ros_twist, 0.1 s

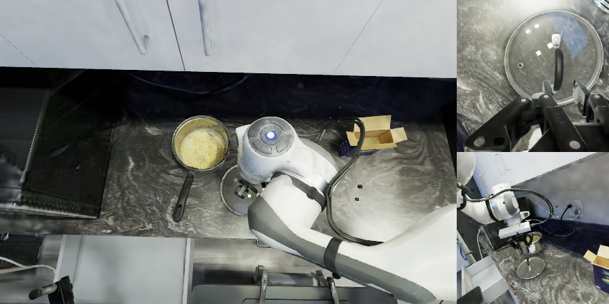R 482 130 123, 0 0 -100, -83 56 0, 29. Camera 338 194 842, 30 0 -95, 0 -100 0

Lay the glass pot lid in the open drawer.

twist: {linear: {x: -0.015, y: 0.010, z: -0.118}, angular: {x: 0.00, y: 0.01, z: 0.08}}
gripper: {position: 0.046}
